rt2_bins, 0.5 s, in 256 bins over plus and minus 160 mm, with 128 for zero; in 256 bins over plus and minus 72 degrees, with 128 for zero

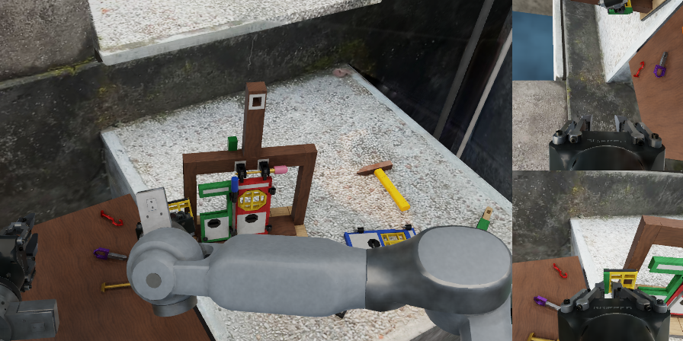R 654 68 124, 81 5 -59, 15 -98 14, 12. L 578 270 185, 94 0 -34, -34 0 -94, 36. Camera 2 3 869, 71 -10 -69, -7 -100 7

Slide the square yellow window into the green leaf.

0 130 123 126 128 128 128 255 128 128 128 128 128 128 165
